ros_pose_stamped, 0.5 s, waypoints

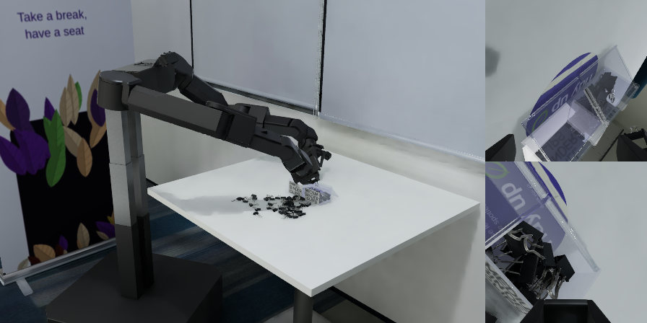R 641 53 97, 30 69 -66, 79 20 58, 23. L 598 263 58, 40 -72 -56, 62 -24 75, 60. Camera 987 -1670 802, -32 88 -34, 94 34 0
right_pose: {position: {x: 0.6412, y: 0.0530, z: 0.0973}, orientation: {x: -0.480, y: -0.774, z: -0.408, w: 0.057}}
right_gripper: {position: 0.0235}
left_pose: {position: {x: 0.5983, y: 0.2634, z: 0.0579}, orientation: {x: 0.787, y: 0.401, z: 0.017, w: 0.468}}
left_gripper: {position: 0.0600}

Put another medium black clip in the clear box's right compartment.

right_pose: {position: {x: 0.6424, y: 0.0555, z: 0.0913}, orientation: {x: -0.505, y: -0.761, z: -0.404, w: 0.054}}
right_gripper: {position: 0.0190}
left_pose: {position: {x: 0.5985, y: 0.2640, z: 0.0579}, orientation: {x: 0.787, y: 0.402, z: 0.017, w: 0.469}}
left_gripper: {position: 0.0605}
